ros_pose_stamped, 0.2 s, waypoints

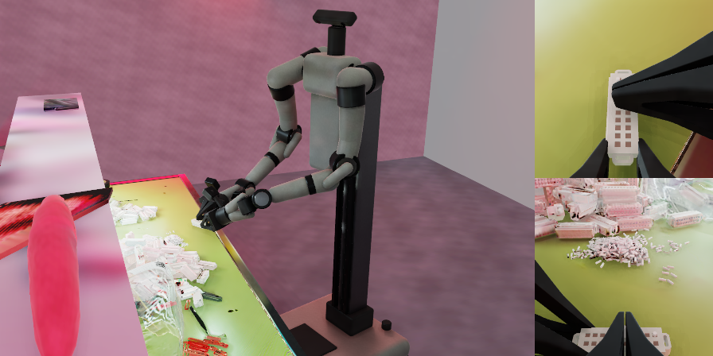R 487 -163 34, 93 33 -13, 34 -94 0, 1. L 483 -132 17, 28 -80 -53, -94 -33 -1, 16. Base. Camera 1340 1410 825, -55 -76 -34, -81 59 0
right_pose: {position: {x: 0.4870, y: -0.1634, z: 0.0341}, orientation: {x: -0.742, y: -0.128, z: -0.648, w: 0.113}}
right_gripper: {position: 0.0007}
left_pose: {position: {x: 0.4828, y: -0.1320, z: 0.0170}, orientation: {x: 0.712, y: -0.506, z: 0.399, w: 0.280}}
left_gripper: {position: 0.0157}
base: {forward: 0.0000, left: 0.0000, turn_left: 0.000}

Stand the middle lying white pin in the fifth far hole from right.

right_pose: {position: {x: 0.4842, y: -0.1625, z: 0.0273}, orientation: {x: -0.748, y: -0.131, z: -0.641, w: 0.114}}
right_gripper: {position: 0.0000}
left_pose: {position: {x: 0.4815, y: -0.1326, z: 0.0152}, orientation: {x: 0.713, y: -0.507, z: 0.394, w: 0.281}}
left_gripper: {position: 0.0089}
